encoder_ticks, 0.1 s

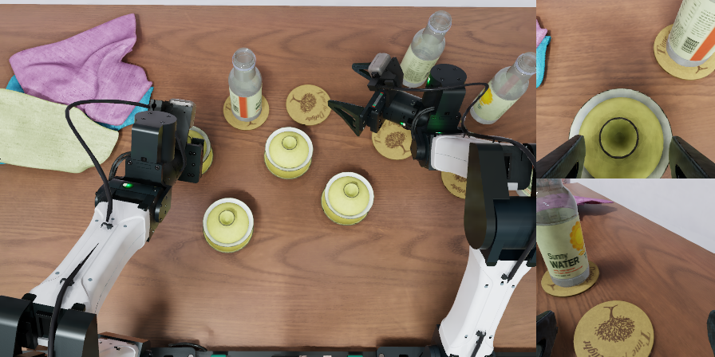R joints 0 125 63 39 -56 -18, 495 -117 107, 52 83 -22, 85 -53 -1, 90. L joints -11 83 43 -6 0 -1, 377 181 116, 69 -12 -71, -17 -99 1, 52. Camera 23 45 913, 34 -2 -94, 0 -100 2
2049,3465,2768,2488,1406,1843,90,1920,2989,2540,1981,2045,2036,52

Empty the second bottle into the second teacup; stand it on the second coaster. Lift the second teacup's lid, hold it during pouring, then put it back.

2017,3411,2682,2574,1524,1922,91,1880,2884,2494,1927,2057,2048,52
